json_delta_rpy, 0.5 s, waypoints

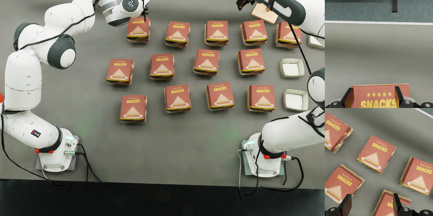R 572 -374 397, 19 8 -98, 49 -87 2, 64. L 727 156 149, 57 4 -82, 7 -100 0, 64. Camera -222 -20 1242, 33 1 -94, 3 -100 0

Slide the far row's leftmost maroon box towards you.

{"right": {"position": {"x": 18.1, "y": 40.7, "z": -57.1}, "rotation": {"roll": -1.2, "pitch": -3.8, "yaw": 11.3}}, "left": {"position": {"x": 51.0, "y": -4.6, "z": -32.4}, "rotation": {"roll": 0.0, "pitch": 0.0, "yaw": 0.6}}}
